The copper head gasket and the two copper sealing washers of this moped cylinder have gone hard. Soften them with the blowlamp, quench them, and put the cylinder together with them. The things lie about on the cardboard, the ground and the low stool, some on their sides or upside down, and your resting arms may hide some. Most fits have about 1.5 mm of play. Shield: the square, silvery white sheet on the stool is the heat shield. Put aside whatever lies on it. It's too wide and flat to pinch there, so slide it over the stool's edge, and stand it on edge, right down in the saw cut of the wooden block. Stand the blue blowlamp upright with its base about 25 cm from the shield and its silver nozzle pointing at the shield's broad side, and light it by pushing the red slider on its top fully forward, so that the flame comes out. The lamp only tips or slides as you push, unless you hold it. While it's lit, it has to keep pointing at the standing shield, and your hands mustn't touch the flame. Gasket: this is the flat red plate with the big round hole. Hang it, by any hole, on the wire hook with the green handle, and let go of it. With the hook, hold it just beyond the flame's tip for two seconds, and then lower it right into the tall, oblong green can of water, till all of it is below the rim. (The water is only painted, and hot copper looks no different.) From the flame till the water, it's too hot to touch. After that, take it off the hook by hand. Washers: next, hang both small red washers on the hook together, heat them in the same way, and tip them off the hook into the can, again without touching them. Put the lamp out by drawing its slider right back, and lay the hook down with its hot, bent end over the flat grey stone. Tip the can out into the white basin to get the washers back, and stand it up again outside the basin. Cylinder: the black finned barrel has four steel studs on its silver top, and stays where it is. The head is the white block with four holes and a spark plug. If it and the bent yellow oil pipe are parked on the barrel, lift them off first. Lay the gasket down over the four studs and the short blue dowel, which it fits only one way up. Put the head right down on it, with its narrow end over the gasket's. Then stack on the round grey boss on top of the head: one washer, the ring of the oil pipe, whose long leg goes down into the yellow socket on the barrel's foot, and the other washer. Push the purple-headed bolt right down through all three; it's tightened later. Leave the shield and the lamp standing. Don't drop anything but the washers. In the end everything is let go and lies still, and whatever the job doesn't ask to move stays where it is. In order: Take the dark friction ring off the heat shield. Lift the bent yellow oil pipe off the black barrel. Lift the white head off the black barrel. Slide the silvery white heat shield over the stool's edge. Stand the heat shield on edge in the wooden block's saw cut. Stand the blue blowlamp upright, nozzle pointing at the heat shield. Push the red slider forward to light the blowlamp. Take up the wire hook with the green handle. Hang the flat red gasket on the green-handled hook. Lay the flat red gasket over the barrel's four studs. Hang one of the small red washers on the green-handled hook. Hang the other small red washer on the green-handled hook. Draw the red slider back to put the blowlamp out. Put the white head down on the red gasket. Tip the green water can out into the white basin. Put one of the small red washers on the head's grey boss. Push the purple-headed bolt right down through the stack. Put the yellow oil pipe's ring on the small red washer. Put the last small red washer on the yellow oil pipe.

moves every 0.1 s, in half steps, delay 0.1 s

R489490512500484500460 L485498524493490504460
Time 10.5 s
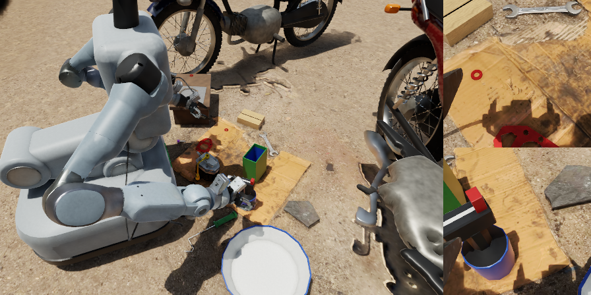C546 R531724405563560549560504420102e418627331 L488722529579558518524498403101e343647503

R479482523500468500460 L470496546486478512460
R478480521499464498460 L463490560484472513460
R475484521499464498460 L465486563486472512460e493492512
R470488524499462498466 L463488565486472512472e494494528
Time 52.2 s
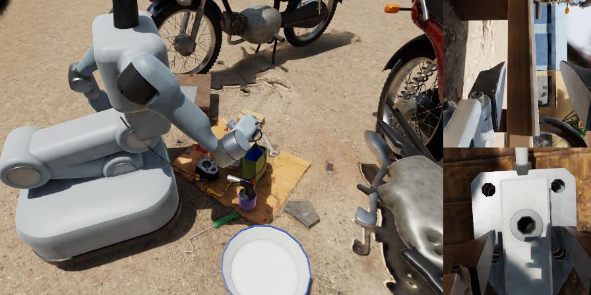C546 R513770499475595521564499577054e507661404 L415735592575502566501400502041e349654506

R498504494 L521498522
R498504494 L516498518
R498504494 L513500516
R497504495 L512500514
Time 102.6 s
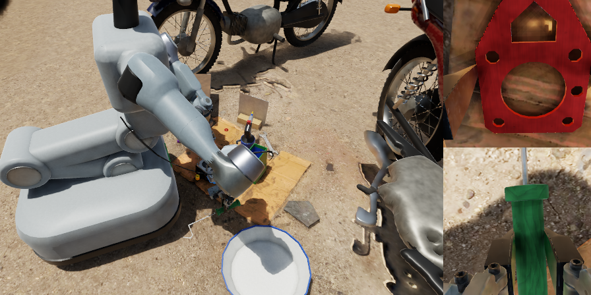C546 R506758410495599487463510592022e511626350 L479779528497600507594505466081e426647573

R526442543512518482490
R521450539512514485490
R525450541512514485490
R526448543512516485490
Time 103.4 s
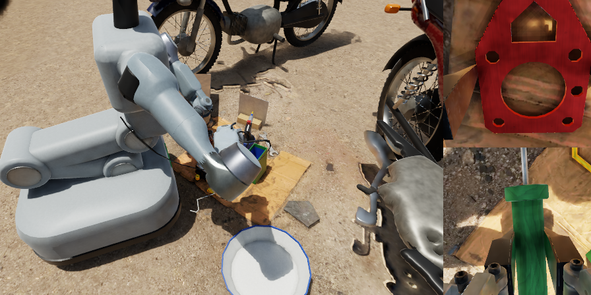C546 R517739427515599503487499599022e508621345 L479779528497600507594505466081e426647573

R520466530509510492490e491504494
R515468531510508493490
R525460538512514490490
R530450550514516488490
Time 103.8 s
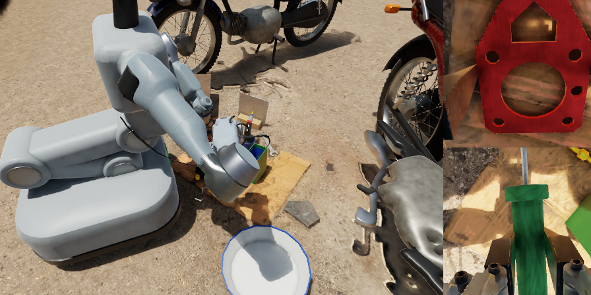C546 R521731434523597508496492600022e507621345 L479779528497600507594505466081e426647573

R519466536510508493490
R521466536510508493490
R527458542512512490490
R533448555516514487490
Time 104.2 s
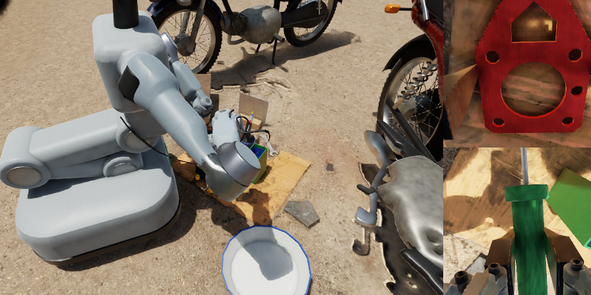C546 R526724442529595514504485599022e508622346 L479779528497600507594505466081e426647573

R519466536510508493490
R528456546514510493490 L501466502
R542438564523518487490 L504432502503500498490
R549426578525520484490e506524520 L524408515512504490490
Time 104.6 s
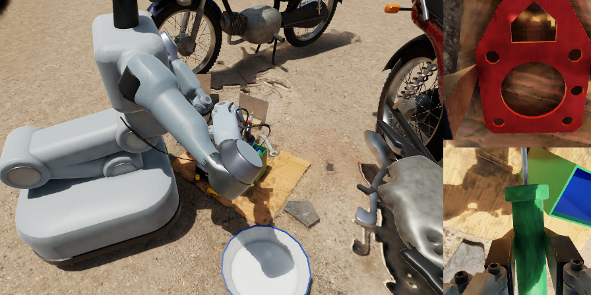C546 R534713453539589522513471595022e510624348 L480770531498599511594505467081e425643576

R540432572523518487490e505530523 L538402521518508484490
R528448558521514491490 L540418524520508482490e488480515
R525462541516510492490 L537436524518506484490e489492505
R519472533511508495490 L529452519516504487490
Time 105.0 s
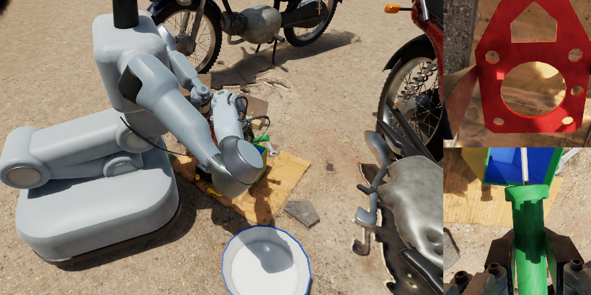C546 R539704463547584528519459589022e511627352 L487756536509597523593500463081e424639579

R519470533511508495490 L531452525518506488490
R523466535513510494490e494530513 L536448529521506484490
R524468532513508494490e489534509 L531452525519506485490e496500501
R523468535516510495490 L524460522517504489490e492504498
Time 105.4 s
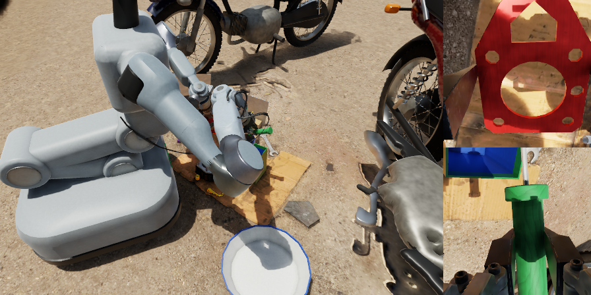C546 R543698470551580532522451584022e512631355 L494745542521591536591496458081e425637580

R530460542517512493490 L523462521515504490490
R533456550519512492490 L532452527520504487490
R535454549521512491490e489548527 L538442533523506485490
R531458544517510493490e479554523 L540444529522506483490e496506498
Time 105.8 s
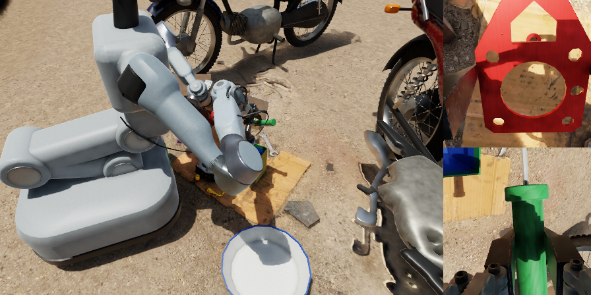C546 R549689480558572538526439575022e512636359 L500736549530582548589494454081e425637580

R523470535516510499490 L537446528521506484490e490512495
R521474529515508497490 L526460521517504489490
R526468533516508495490e479544523 L523464521516502492490
R528462544520510494490e473558535 L523464521516502492490
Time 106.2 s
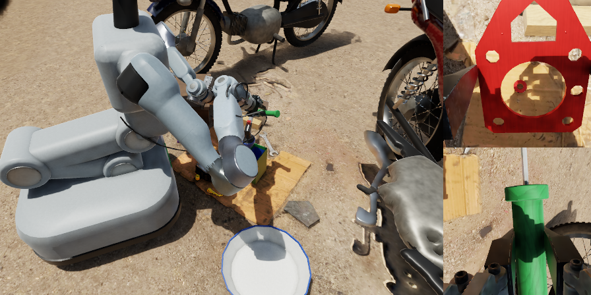C546 R554683487562566542528431567022e509644364 L507726555539571558587493451081e423639579

R530466545522510497490 L533456524518504488490e463534484
R529470541521510496490 L534450530522506486490e407582453
R525476527517508496490e468548531 L514472525513498491490e428566459
R520480527517508496490e454560532 L512474526513498491490
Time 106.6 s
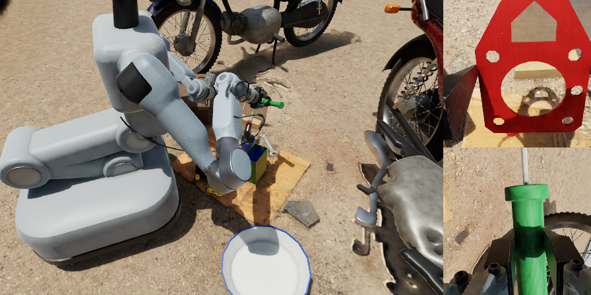C546 R558676496567557548528421554022e505653371 L514716560547559566584493446081e415646575

R525480531521510499490 L529454534523502487490
R521482529518508498490 L525460527520502490490e481524479
R527478535524510496490e451552539 L517472522514500493490
R532474546530510495490e432566554 L520470523514500493490
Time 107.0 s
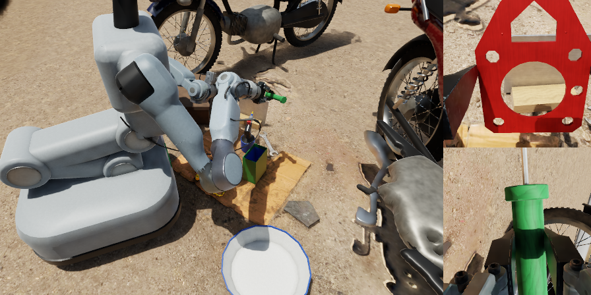C546 R563670504572547552528413540022e498662378 L519707565553545572582494443081e411651571

R530484542529510497490 L529458529520502490490e489518483
R532486534527510497490 L535450532523502487490e483524478
R525490527522508497490e438542548 L521466529518500491490
R520494520519508500490e432542549 L524462530520500490490
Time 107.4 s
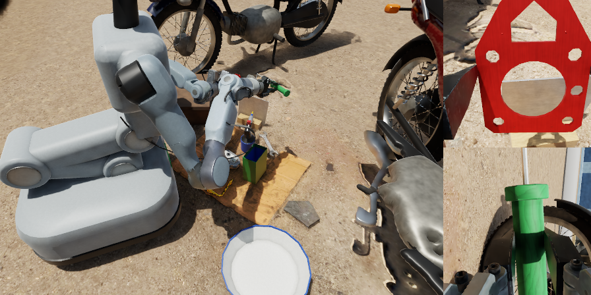C546 R568665513576533556526406520022e488671387 L526698571557530576581496441081e410654568

R518498517519508500490 L531452532523502487490e491520479
R519496514515506497490 L531454530521502489490e485526474
R510502508507502500490 L527462530520498490490
R504502499e477510515 L536456529521500489490
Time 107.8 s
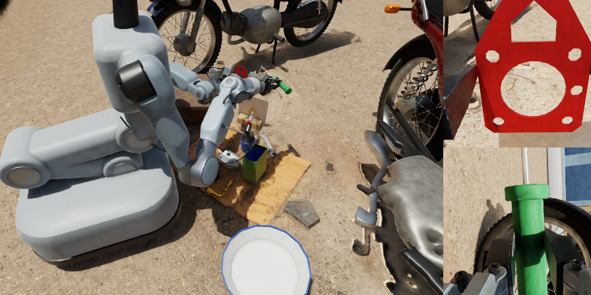C546 R571665516578527557526404510022e479676394 L532688577560513579580499439081e409658565

R503500498e477510515 L534462523517500489490e501524476
R502502496 L539476501512500492490e506540455
R504502495 L542492484508498497490
R502500496 L549498473
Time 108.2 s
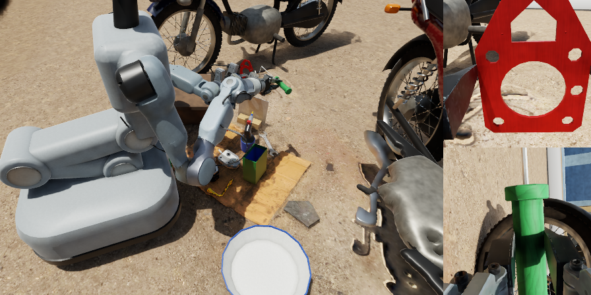C546 R571665516578527557527404510022e477677395 L542682576561501579579500439081e413664557

L550498467e532540443
L531500478e511536447
Re490504507 L519506485
Re488504508 L525502484
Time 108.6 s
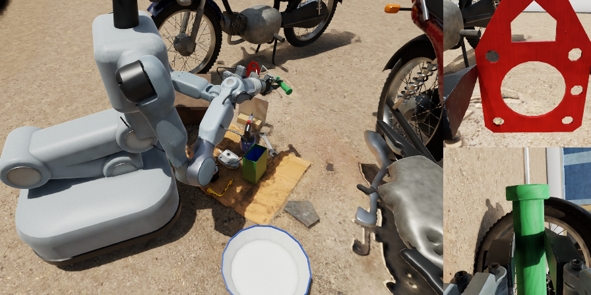C546 R571665516578527557526404510022e477677395 L548682572561501579579501439081e418669550

L527500480e515524457
R503498498 L521498484e506524455
R503498498 L508504490
R503498498 L505500490
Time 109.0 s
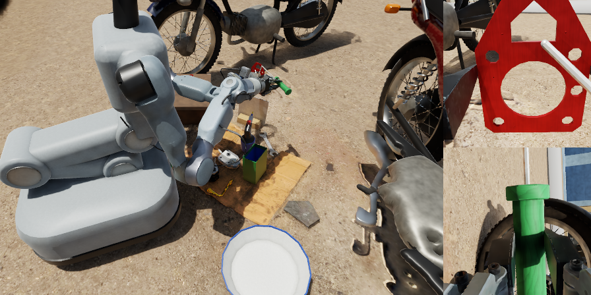C546 R571665516577527557527404510022e476678396 L553681568561500579579500439081e420672544

R503498498 L504496488
R503498498 L504494488e495516467
R503498498 L504494488e494518461
R503500498 L501502490
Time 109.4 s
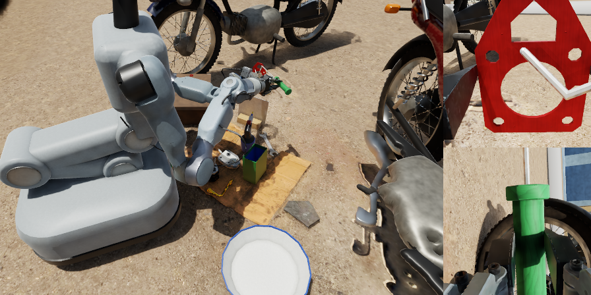C546 R571665516578527557527404510022e476678396 L555680565561500579579500439081e421674540

L501498494
hold
Le497504488
Le497504488
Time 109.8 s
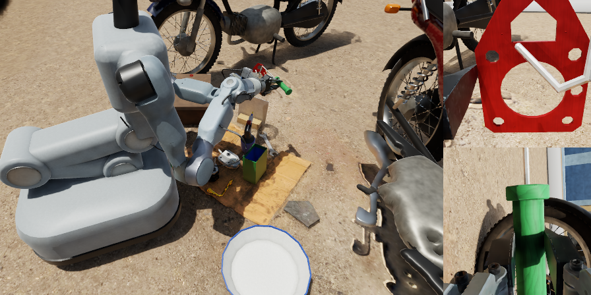C546 R571665516578527557526404509022e476678396 L555679565561500579579501439081e421675538

L498504501
hold
hold
L482506498
L465510494497498499490
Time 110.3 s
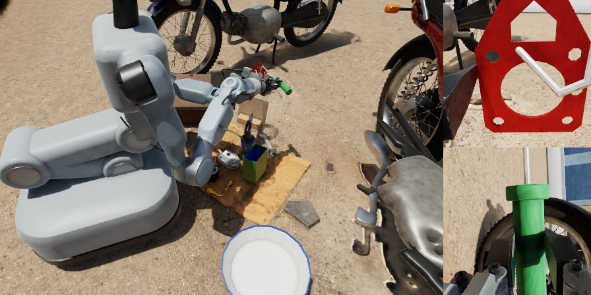C546 R571665516578527557526404509022e476678396 L554680564561500579579500439081e419676536

L469510489
L485506484e484512472
L491506482e488512467
L491512482
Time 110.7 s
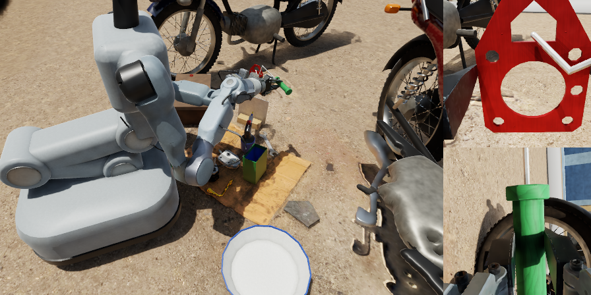C546 R571665516578527557526404509022e476678396 L550681562561501579580499439081e416677534

L496510483
L499512479
L501514480
L501514483
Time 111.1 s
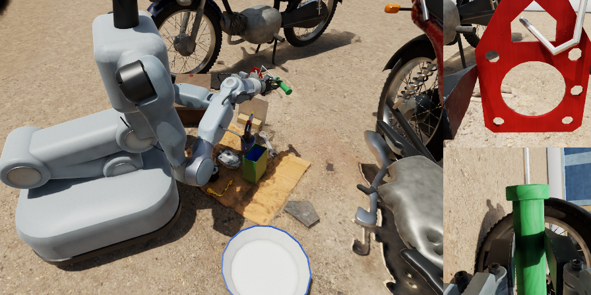C546 R571665516578527557526404509022e476678396 L550683558561501580580499439081e416678530

L500512486e502506477
L500508493e499506479
L498512494
L498514494
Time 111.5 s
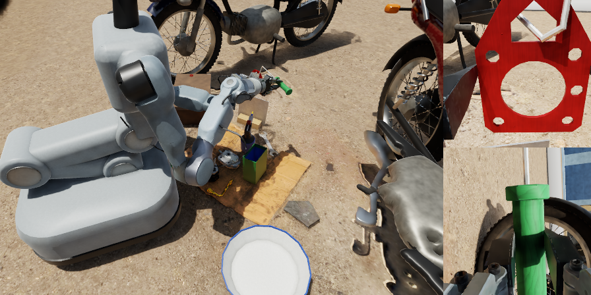C546 R571665516578527557527404509022e476678396 L550685556560501580580499440081e416679527

L500516493
L498512494
L499506496
hold
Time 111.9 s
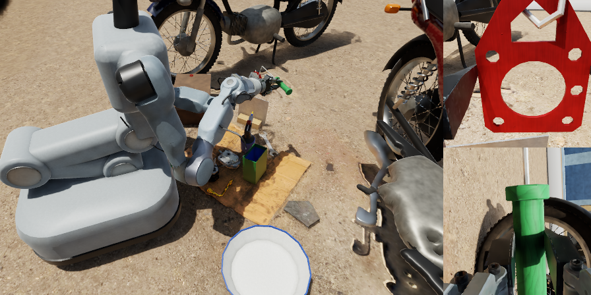C546 R571665516578527557527404509022e476678396 L550687556560501580580499440081e416679527

hold
hold
L499500498500500500520
L499500498500500500520
L499500498500500500517
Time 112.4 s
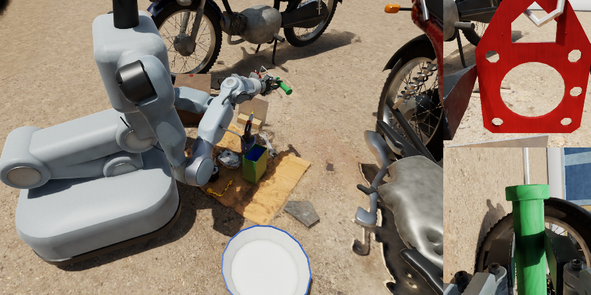C546 R571665516578527557527404509022e476678396 L550687556560501580580500440095e416679526

L499500498500498500506
hold
hold
hold
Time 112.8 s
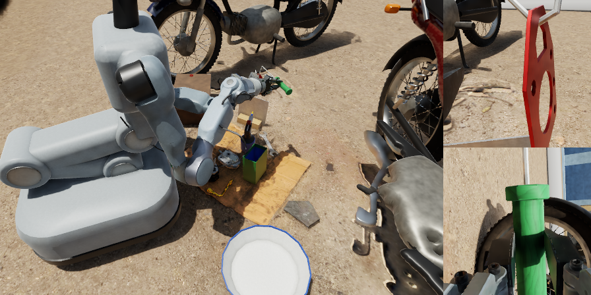C546 R571665516578527557527404509022e476678396 L550687555560501580580499440100e416679526

L485500484
L471500466
L467504453
L471502459
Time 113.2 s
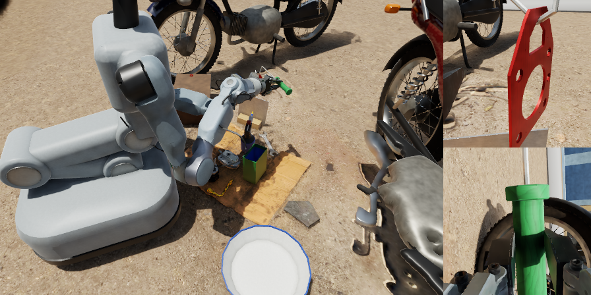C546 R571665516578527557527404509022e476678396 L545687550560501580580500440100e414680524

L476502468
L485502481e481504479
L487502484e481504479
L486502485
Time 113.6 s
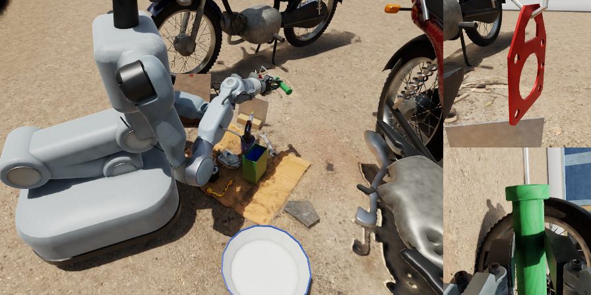C546 R571665516578527557527404509022e476678396 L542687545560501580580500440100e410680521

L487500487
L488500486
L490500488
L491502487
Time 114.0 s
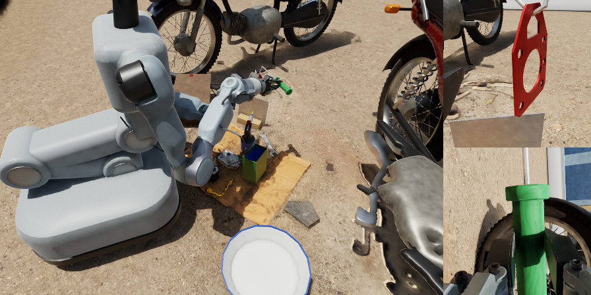C546 R571665516578527557527404509022e476678396 L540687543560501580580500440100e408681519

L491500487e486502483
L492500488e486502483
L495502496
hold
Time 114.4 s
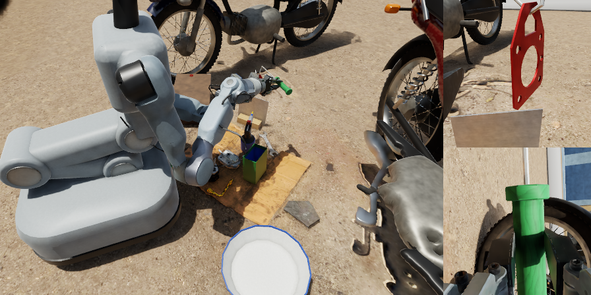C546 R571665516578527557527404509022e476678396 L538687541560501580580500440100e406681518

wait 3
L493488493501516497500
L487476484500532493500
L479470483499536491500
L481466479499536491500
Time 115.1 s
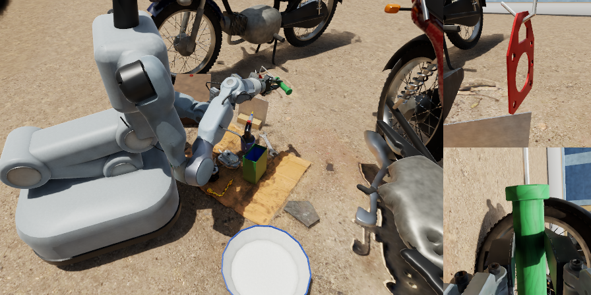C546 R571665516578527557527404509022e476678396 L537683538573498568568497427100e398677527

L480468477499534491500
L479472475499534491500
L478478474499536491500
L476482475499536491500
